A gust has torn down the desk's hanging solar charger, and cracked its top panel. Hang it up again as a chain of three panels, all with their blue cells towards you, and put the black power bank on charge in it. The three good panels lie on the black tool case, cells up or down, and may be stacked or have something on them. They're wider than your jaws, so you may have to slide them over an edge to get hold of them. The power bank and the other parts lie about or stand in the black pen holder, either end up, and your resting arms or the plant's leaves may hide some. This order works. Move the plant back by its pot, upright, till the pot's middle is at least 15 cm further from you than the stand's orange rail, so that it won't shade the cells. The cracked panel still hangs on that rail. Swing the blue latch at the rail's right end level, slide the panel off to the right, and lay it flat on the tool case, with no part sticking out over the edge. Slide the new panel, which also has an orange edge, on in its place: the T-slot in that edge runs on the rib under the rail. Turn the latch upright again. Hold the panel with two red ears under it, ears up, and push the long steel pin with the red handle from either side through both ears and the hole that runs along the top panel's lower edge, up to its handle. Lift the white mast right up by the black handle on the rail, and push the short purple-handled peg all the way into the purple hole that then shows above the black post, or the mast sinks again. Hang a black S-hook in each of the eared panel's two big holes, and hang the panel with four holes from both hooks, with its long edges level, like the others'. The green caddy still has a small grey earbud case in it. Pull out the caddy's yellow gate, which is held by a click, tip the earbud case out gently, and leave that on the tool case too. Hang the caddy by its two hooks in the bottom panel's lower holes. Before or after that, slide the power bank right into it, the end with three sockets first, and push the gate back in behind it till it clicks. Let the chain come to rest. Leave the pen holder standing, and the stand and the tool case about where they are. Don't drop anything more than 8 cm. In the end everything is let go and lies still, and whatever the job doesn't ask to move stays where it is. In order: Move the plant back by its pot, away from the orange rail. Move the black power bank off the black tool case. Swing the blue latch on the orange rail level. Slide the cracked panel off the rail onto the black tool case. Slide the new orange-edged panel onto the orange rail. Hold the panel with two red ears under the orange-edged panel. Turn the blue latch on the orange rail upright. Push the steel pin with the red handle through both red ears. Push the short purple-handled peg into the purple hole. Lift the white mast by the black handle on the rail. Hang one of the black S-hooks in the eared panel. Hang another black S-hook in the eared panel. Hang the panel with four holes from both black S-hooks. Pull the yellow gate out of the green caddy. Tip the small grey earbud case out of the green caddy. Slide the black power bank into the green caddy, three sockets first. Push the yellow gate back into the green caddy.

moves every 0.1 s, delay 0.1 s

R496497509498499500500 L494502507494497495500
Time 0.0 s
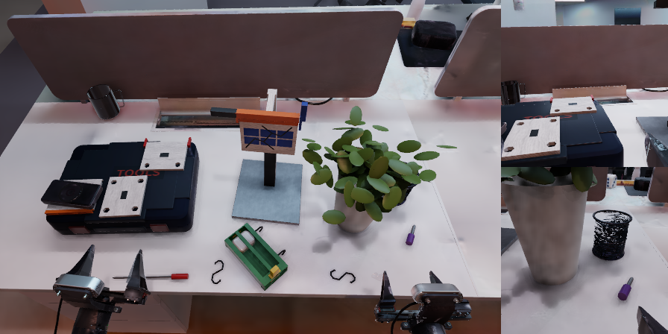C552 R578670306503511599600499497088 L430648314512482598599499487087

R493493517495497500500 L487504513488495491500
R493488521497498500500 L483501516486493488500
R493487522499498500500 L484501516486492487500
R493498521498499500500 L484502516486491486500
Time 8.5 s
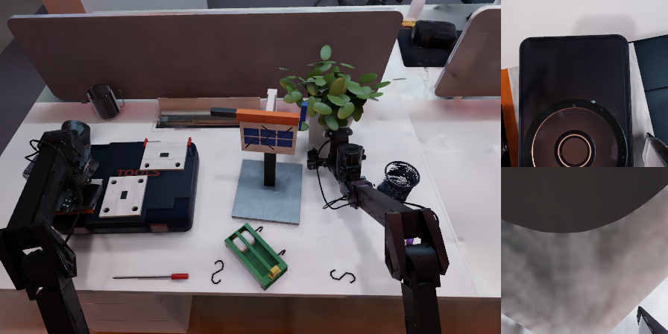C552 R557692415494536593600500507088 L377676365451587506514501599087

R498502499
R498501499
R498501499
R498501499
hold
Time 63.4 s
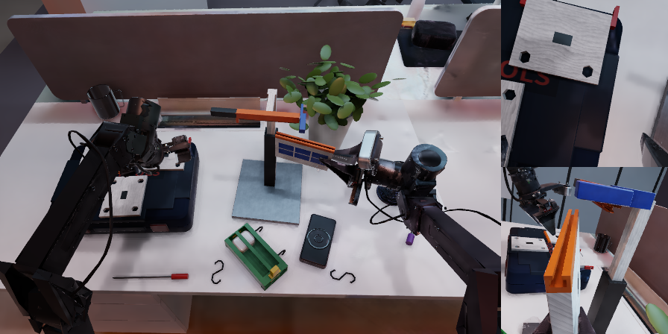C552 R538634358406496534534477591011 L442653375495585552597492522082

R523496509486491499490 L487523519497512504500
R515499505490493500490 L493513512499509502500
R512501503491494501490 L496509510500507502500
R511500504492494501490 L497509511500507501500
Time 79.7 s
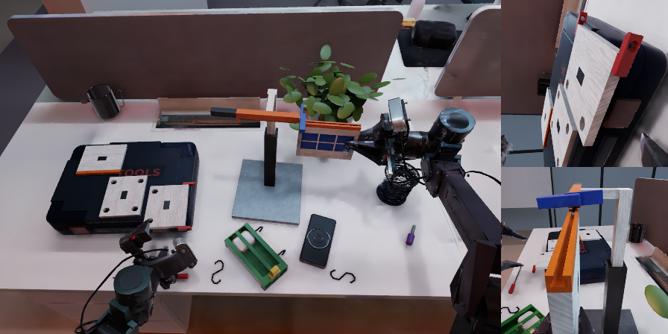C552 R550629364401501516516501599011 L443670333496527596530592475081

L502494502503501498500
L502495502
L502497501
hold
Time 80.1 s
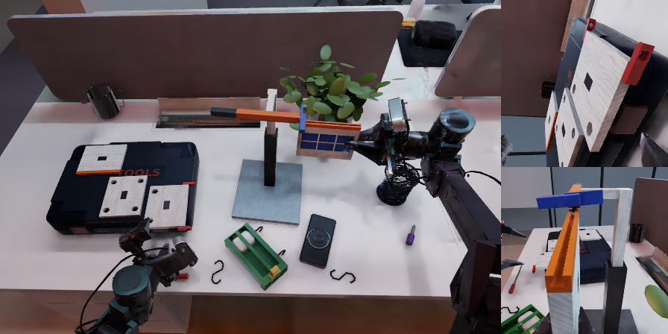C552 R550629364401501516516501599011 L444669334498525597532592477081

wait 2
R499500500
R498499500
R497499500
R496500501
R496500501
R494499501
R493499502
R492500502
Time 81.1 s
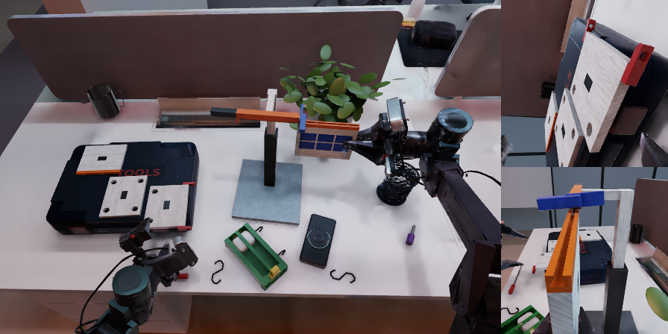C552 R548629364401501516516500599011 L444669334498525597532592477081

R491500502
R492500502
R492500502
R500500500500500500490
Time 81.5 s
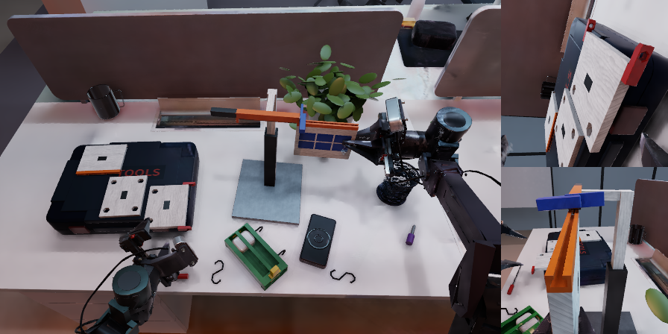C552 R548629364401501516516499599011 L444669334498525597532592477081

hold
hold
hold
hold
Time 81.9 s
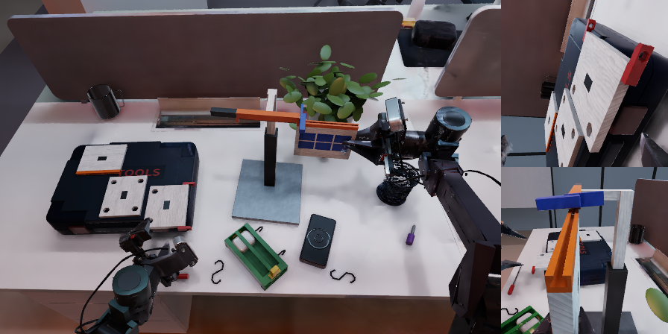C552 R548629364401501515515500599011 L444669334498525597532592477081

R496500500
R493500500
R492500500
R493500500
R493500500
R493500500
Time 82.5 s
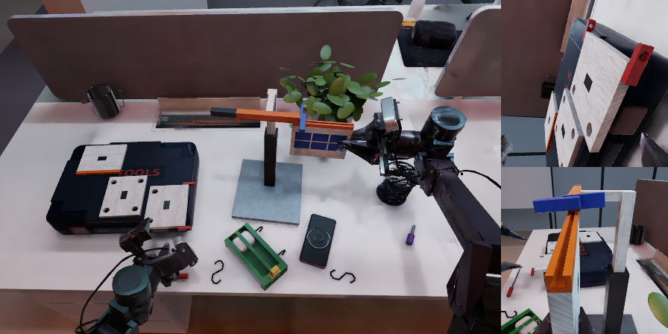C552 R546629365401500515515500599011 L444669334498525597532592477081

R492499500
R492499500
R493499500
R493499500
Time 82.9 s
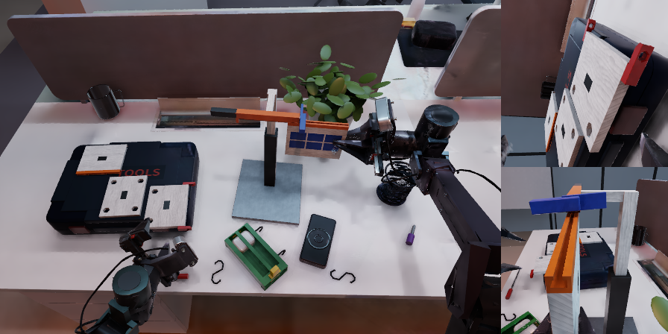C552 R543630365401500515515500599011 L444669334498525597532592477081

R492499500
R492499500
R492499500
R492499500
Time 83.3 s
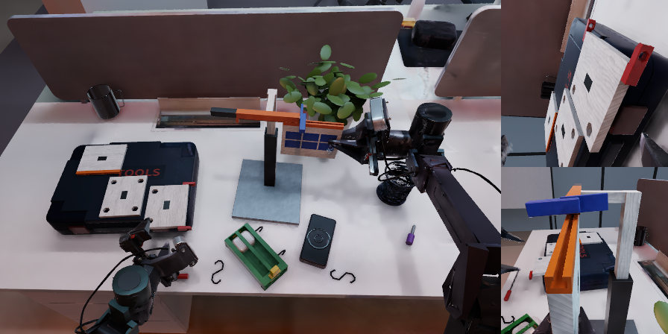C552 R541630366401500515515500599011 L444669334498525597532592477081

R493499500
R493499500
R492499501
R492499501
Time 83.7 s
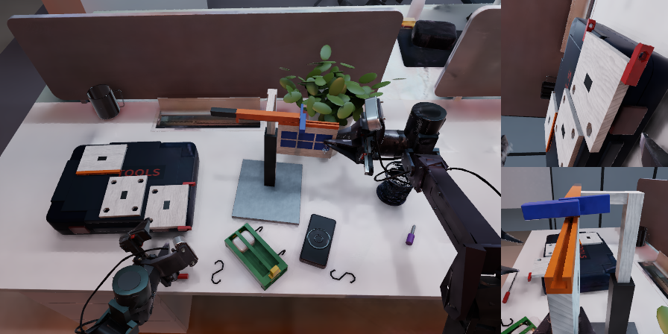C552 R538630366401501516516500599011 L444669334498525597532592477081

R493499501
R493499501
R493500501
R492500501
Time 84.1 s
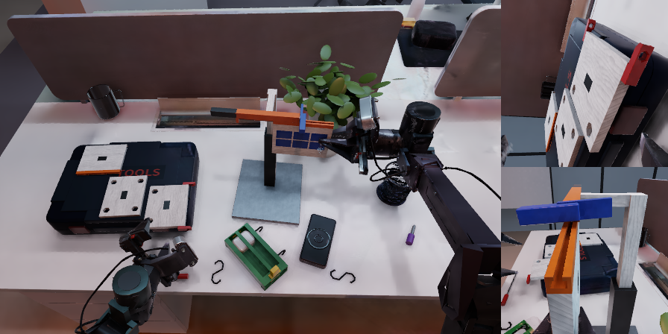C552 R536629366401501516516500599011 L444669334498525597532592477081

R492499501
R493500501
R493500501
R493500501
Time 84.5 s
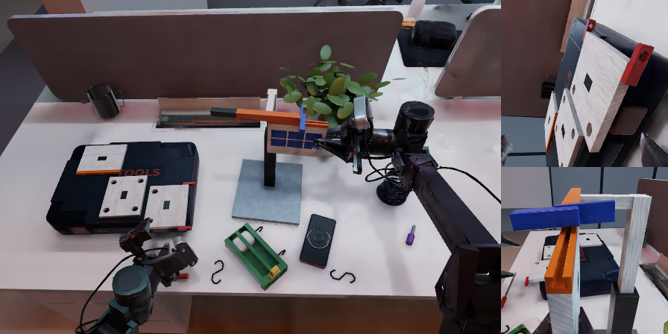C552 R533629367401501516516500599011 L444669334498525597532592477081

R493500501
R493499501
R492500502500500501490
R493500501
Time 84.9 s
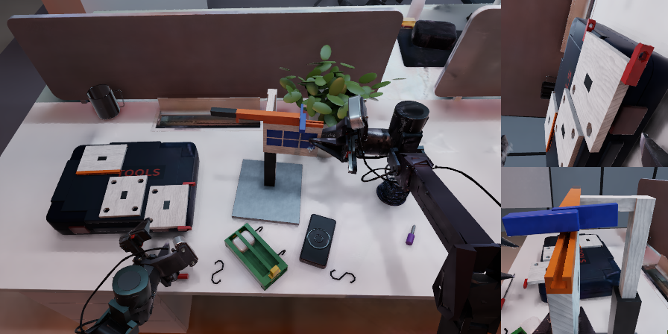C552 R531629367401501516516500599011 L444669334498525597532592477081

R493499501
R493499501
R493499501
R492499501
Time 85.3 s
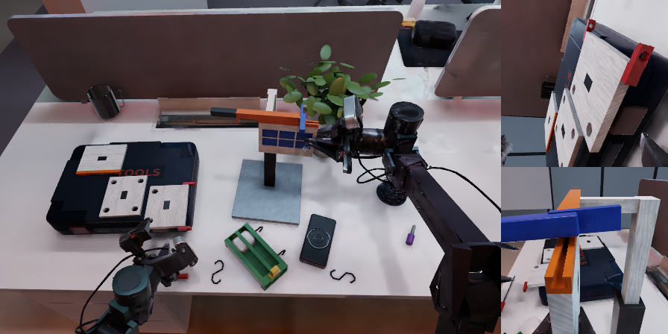C552 R528629367401500516516501599011 L444669334498525597532592477081

R492499502
R493499502
R493499501
R493499501
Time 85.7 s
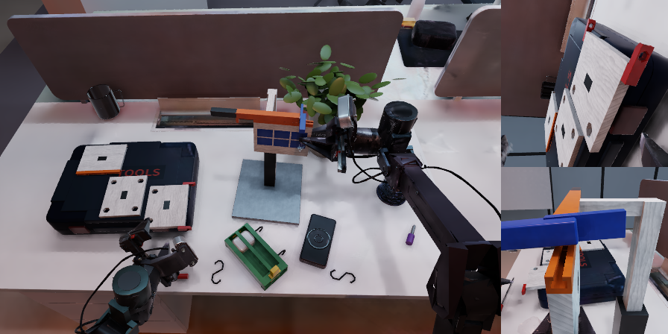C552 R526629368401500516516500599011 L444669334498525597532592477081

R493499501
R492499502
R492499502
R493499502
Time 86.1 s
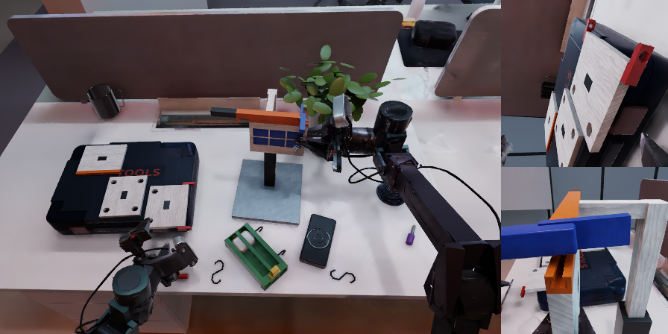C552 R523629368401500516516501599011 L444669334498525597532592477081

R492499501
R491499501
R492499501
R492499501
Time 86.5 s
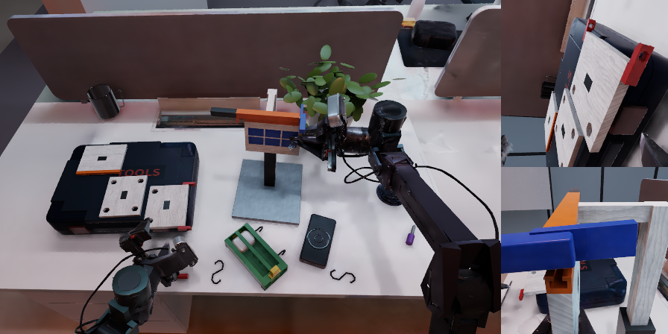C552 R521629369401500516516501599011 L444669334498525597532592477081

R492499502
R492499502
R495499501
R498500501
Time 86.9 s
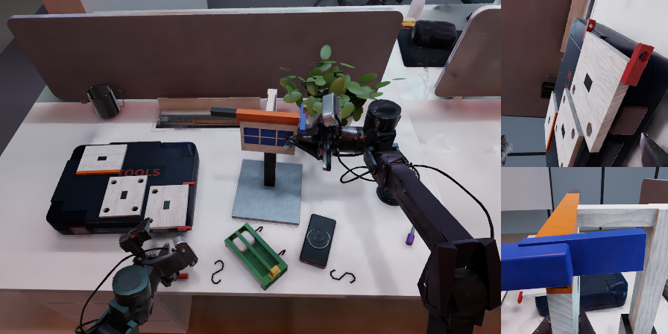C552 R518629369401500516516501599011 L444669334498525597532592477081

hold
hold
R499499500501501500520 L498504502500500503460
R499499501501501500520 L497507504501501506460
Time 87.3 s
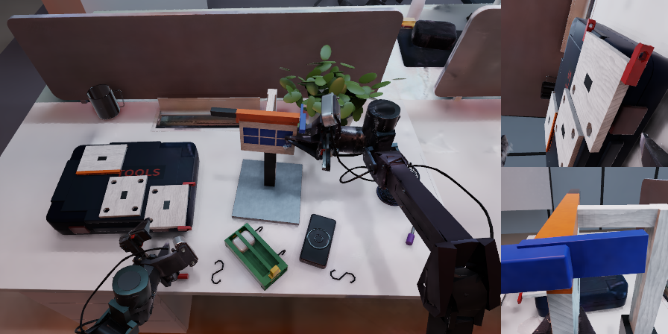C552 R518629369401500516516501599013 L444669334498525597531592477074

R512498494500500500515 L497507504501502508460
R527496486 L499504504502502507477
R528494485 L499503504502502505489
R512487478 L499503504502501505500
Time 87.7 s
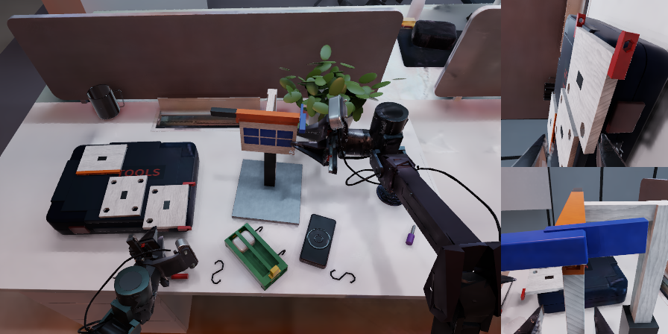C552 R523629367401500517517501599030 L443672335498524597524594477026

R496484470499499501500 L499503504502501506500
R491482469 L498503503502501506500
R491477484 L497504504502502506500
R491474497 L498506505502502507500
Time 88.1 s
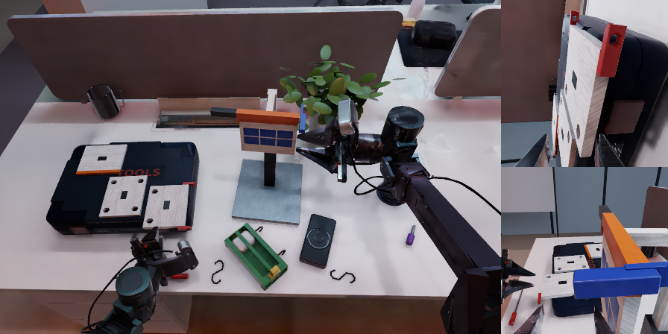C552 R523622357401499515515499599030 L442675336497522597517596478025

R495474503497501500500 L498506505502502508500
R499476504 L498505505503502508500
R501484508 L498504505503502508500
R502492510497501500500 L498504505503503508500
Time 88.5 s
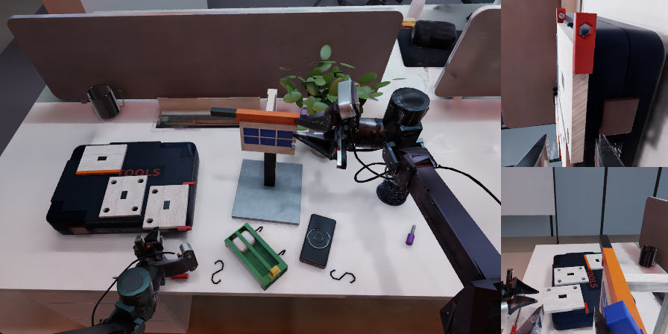C552 R521611358401499515515498599030 L441679338497521598508598479025

R503497512496501500500 L498502509504502506500
R503498513497500500500 L499500513506501505500
R503501509497500500500 L500496515508501503500
R502503504 L500493516510501501500
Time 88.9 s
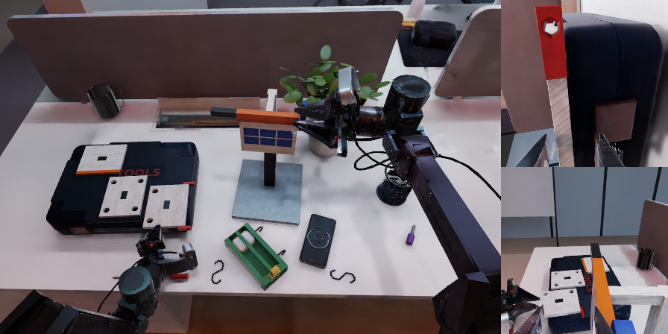C552 R521608361401499515515498599030 L441681342498517599501599483025

R513506496497501500500 L500493513510501501500
R521508491 L500494509509500501500
R525505488 L500495507507500501500
R514499490 L500495504504500500500
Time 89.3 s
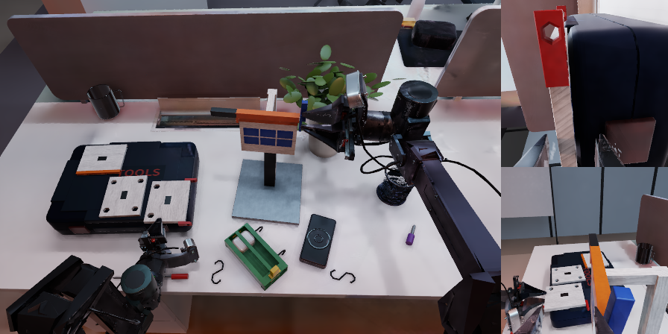C552 R526610360401499517517501599030 L441681346498507600500600493025

R511501493 L500496501
R511504495 L500498500
R513504495499500499500
R512501495
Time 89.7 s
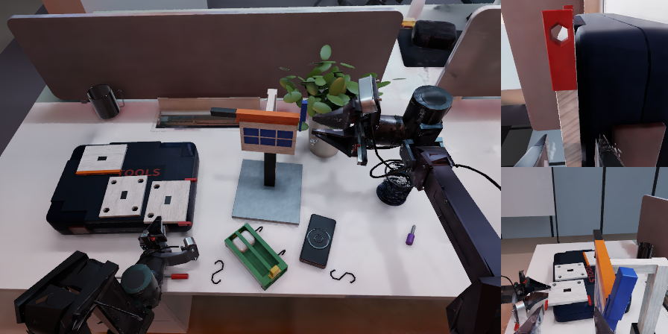C552 R530611358401499516516501599030 L441680347498505600500600495025

R510502495
R509503496
R509503496
R508502495
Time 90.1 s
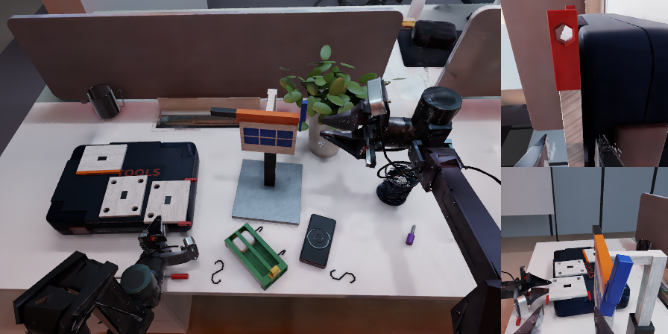C552 R534612357401500517517501599030 L441679347498504600501600496025

R507501495
R504501497
R502500498
R502500498
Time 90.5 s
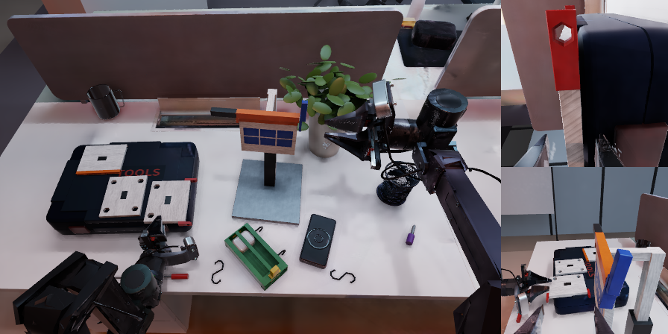C552 R535612356401500516516500599030 L441680347498505600500600495025

R502500498
R502500498
R501500498
hold
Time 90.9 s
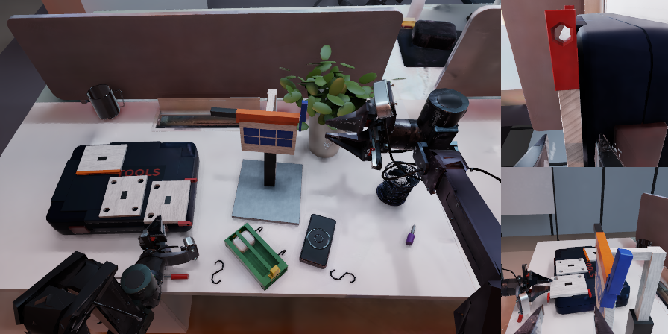C552 R536612356401500516516500599030 L441680347498505600500600495025

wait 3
L500500502
L500500504
L500500505
L500501505
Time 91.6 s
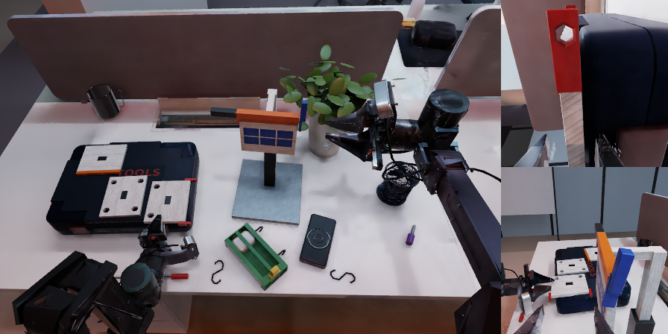C552 R536612356401500516516501599030 L441679348498504600500600496025

L500501505
L500500500
hold
hold
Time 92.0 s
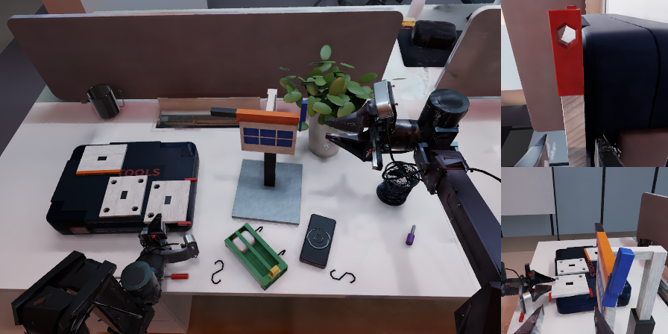C552 R536612356401500516516501599030 L441679348498504600500600496024

hold
hold
hold
R494496513 L500500500501500500476
R488492526 L500500500501500500476
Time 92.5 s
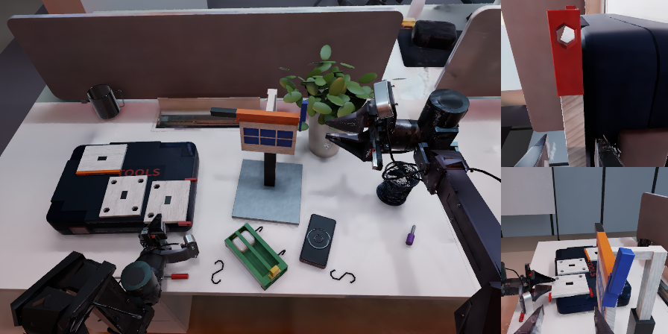C552 R536611356401500516516500599030 L441679348498505600500600495018

R486493530 L500499500501500500489
R482497527 L500499500500500500489
R479497524 L500499500500500500489
R475499516
